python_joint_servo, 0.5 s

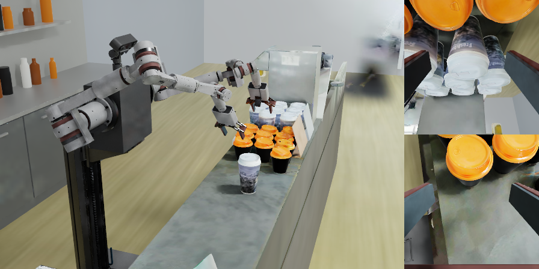R joints 28 96 -29 -73 140 36 -19, 474 144 140, 13 58 -81, 98 -22 0, 78. L joints -18 63 2 -90 -85 127 36, 528 440 173, 3 59 -81, -100 4 -1, 76. Camera 983 -1679 837, -32 88 -34, 94 34 0
right.servo_j([0.495, 1.683, -0.508, -1.281, 2.447, 0.631, -0.333])
right.gripper.move(0.078)
left.servo_j([-0.310, 1.106, 0.034, -1.574, -1.486, 2.215, 0.633])
left.gripper.move(0.076)

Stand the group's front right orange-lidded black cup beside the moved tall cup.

right.servo_j([0.371, 1.813, -0.571, -1.180, 2.409, 0.544, -0.312])
left.gripper.move(0.078)
